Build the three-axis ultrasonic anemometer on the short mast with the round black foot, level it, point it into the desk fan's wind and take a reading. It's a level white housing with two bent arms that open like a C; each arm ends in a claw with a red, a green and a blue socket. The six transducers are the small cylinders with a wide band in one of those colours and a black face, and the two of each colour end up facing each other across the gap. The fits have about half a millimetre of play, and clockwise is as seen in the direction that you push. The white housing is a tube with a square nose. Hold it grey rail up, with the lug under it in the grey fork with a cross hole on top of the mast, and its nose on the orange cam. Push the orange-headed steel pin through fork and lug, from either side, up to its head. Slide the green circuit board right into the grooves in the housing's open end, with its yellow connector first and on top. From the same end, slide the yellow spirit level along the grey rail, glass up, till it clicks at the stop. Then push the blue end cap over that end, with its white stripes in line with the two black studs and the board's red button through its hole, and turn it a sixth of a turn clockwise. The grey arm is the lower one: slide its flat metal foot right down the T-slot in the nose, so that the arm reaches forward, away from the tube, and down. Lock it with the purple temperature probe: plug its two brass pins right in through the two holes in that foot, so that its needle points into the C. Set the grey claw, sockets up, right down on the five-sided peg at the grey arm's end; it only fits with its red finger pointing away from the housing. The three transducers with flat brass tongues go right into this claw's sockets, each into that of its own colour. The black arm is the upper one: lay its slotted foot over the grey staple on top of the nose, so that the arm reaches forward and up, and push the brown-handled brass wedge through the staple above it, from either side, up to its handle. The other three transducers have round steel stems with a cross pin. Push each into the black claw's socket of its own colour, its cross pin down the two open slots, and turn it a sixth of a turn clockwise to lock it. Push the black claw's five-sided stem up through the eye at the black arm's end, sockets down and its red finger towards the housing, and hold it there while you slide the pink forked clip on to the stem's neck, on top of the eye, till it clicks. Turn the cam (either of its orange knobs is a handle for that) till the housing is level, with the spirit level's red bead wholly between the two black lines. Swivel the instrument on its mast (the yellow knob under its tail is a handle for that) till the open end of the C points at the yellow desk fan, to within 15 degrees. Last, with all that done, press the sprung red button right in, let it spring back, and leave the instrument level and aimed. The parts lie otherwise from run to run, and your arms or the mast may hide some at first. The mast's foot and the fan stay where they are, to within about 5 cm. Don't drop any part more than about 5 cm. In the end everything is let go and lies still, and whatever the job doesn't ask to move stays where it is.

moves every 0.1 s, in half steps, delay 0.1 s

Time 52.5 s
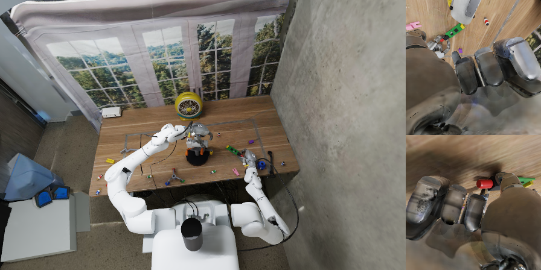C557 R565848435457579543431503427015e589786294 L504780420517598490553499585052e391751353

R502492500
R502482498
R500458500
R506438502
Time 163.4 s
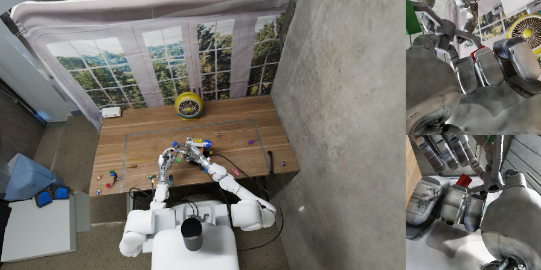C557 R462780407415452480542461418037e579791317 L457779405581454535462503592015e409795282

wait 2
R510506503
R520512505
R528516508
R527514510
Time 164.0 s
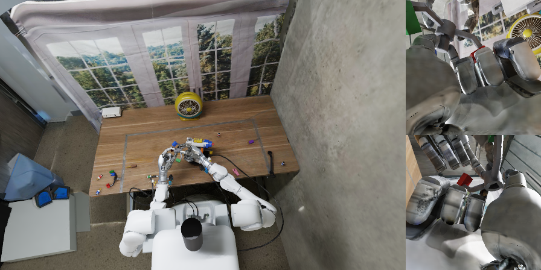C557 R464781408415451479542461418037e579790317 L457779405581454535462503592015e409795282

R524512507
R520510507
R518508505
R518508505
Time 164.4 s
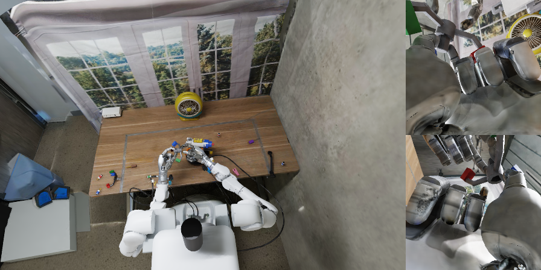C557 R467783408415451479542461418037e580790317 L457779405581454535462503592015e409795282

R518508505
R518508507
R512504505
R506502504
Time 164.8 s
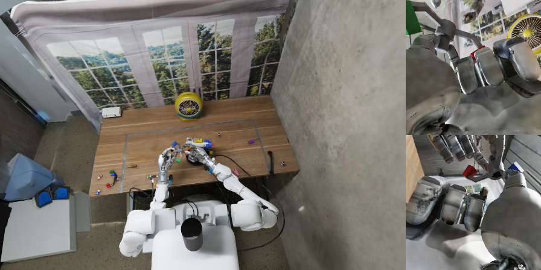C557 R470784409415451480542461418037e581789316 L457779405581454535462503592015e409795282

hold
hold
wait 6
R514472503 L496508508495498510490
R528446506 L491516517491498517490
